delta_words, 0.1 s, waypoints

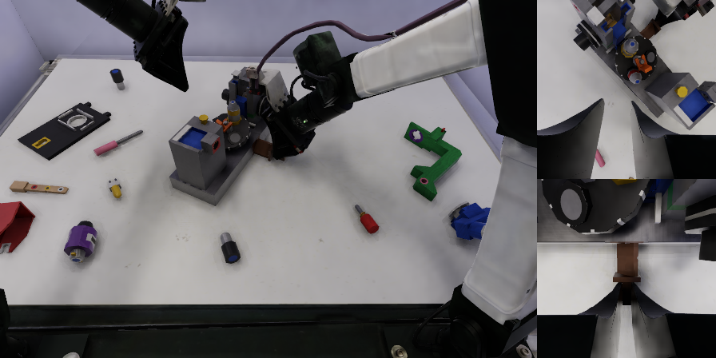R 33 455 463, -60 75 27, 44 2 90, 10. L -147 315 505, 68 71 17, 35 -11 -93, 33. Camera 483, 2 76 65, 100 -3 0

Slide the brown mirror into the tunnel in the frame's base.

R away 2 tipaway 3 tipleft 2 open 7 L up 1 tipaway 0 close 1
